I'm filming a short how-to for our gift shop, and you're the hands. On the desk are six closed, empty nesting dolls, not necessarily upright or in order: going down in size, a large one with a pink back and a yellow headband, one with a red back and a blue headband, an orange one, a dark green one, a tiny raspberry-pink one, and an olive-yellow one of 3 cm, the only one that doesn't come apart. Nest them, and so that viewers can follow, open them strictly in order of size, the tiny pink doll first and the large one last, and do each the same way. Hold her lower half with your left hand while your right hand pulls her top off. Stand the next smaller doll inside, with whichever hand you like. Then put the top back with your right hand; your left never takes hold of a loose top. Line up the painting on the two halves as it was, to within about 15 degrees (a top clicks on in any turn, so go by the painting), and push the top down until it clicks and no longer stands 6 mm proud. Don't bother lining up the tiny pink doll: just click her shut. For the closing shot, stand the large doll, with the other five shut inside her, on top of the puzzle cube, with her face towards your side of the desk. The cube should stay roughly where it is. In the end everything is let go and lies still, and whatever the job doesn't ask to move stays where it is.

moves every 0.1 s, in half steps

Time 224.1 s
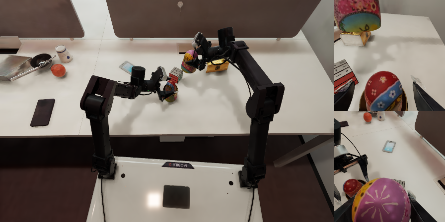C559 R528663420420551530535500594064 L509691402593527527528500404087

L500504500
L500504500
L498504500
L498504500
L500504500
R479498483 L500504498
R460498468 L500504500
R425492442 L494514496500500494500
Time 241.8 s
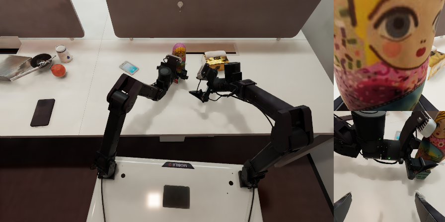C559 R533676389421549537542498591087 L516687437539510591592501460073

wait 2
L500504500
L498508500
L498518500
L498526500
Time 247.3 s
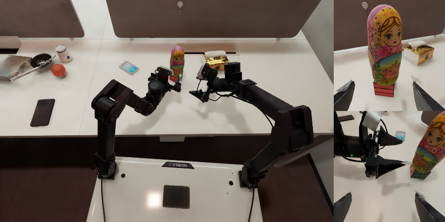C559 R533676389421549537542498591087 L507685415540509591592501460087

L500506500
L500506500
L500506500
L500504500
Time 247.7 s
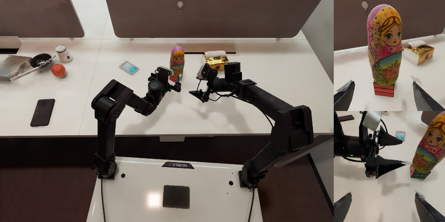C559 R533676389421549537542498591087 L507685415540509591592501460087

L500504500
L500506500
L500506500
L500504500
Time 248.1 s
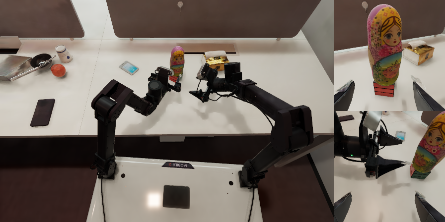C559 R533676389421549537542498591087 L507685415540510591592501460087

L500504500
L500504500
L500506500
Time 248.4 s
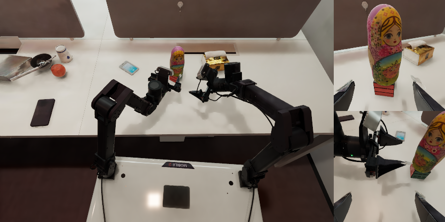C559 R533676389421549537542498591087 L507685415540510591592501460087

L500506500
done
